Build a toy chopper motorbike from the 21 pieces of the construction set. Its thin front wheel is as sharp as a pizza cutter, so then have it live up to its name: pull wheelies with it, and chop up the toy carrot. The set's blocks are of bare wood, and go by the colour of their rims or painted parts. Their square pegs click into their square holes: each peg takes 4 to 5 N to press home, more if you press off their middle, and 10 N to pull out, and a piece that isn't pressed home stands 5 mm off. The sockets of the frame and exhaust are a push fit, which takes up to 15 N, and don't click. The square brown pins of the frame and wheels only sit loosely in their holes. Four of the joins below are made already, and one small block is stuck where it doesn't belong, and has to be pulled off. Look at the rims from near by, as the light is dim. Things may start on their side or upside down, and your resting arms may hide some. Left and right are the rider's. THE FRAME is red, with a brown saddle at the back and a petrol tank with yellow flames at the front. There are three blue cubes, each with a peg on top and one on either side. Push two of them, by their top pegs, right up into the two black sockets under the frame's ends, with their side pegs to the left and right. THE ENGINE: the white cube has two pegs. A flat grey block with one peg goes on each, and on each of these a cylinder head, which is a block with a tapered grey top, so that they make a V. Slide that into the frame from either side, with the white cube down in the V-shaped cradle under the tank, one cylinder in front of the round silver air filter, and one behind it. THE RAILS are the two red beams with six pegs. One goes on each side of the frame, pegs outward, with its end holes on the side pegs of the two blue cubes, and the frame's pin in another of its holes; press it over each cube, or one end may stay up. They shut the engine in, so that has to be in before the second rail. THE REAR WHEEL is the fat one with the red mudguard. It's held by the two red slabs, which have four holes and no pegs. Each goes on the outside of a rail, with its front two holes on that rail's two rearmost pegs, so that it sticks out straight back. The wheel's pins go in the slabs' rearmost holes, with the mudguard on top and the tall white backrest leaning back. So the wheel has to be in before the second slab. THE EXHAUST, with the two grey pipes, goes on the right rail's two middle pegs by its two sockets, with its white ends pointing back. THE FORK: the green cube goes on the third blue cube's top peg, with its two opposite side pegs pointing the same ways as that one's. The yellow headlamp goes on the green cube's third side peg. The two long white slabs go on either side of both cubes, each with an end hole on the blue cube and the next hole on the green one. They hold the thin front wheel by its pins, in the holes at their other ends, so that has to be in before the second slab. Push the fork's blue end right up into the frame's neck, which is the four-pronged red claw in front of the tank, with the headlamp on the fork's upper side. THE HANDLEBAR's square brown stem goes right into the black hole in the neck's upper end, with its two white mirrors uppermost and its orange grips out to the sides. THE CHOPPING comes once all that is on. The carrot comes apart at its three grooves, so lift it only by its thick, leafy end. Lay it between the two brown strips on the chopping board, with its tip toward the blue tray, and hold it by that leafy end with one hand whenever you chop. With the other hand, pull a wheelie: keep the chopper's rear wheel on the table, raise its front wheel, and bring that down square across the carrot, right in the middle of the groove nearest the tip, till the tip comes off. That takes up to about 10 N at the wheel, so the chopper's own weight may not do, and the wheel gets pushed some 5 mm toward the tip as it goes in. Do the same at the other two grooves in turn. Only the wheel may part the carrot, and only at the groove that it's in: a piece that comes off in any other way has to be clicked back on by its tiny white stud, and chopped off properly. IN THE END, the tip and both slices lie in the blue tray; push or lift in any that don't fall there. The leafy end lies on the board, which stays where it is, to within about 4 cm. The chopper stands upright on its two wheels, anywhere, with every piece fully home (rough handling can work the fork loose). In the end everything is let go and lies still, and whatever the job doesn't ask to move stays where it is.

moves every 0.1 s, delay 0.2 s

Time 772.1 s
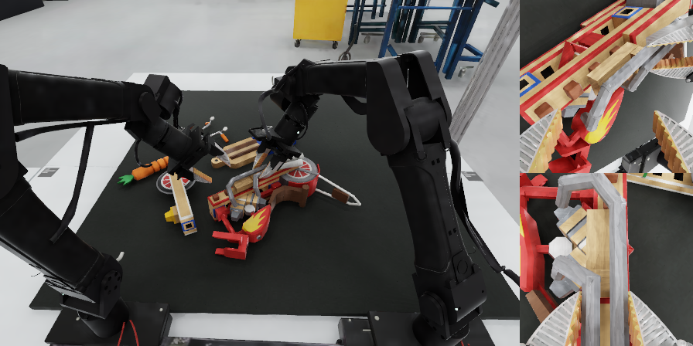C541 R499614380446581477447489584027 L477604370565575515574434511060

R501495501
R501495501
R502495501
R502495501
R501495501
R501495501
R501495501
R501495503501500499490
R500494505
R500494505
R501496503
R503501499498500497490
R503502498497500497490
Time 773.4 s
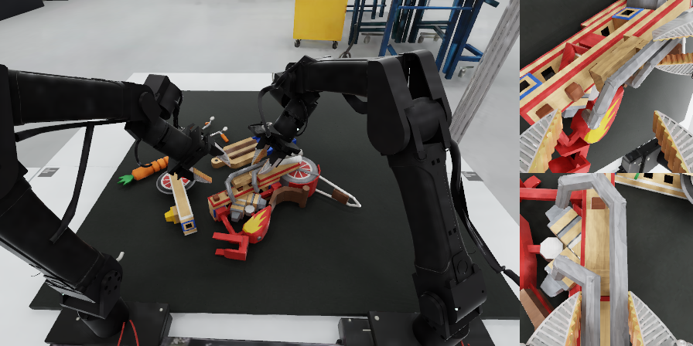C541 R499612382445581479447486584027 L477604370565575515574434511060

R503503498497500498490
R503505498497500498490
R503506498497500498490
R503506497497500498490
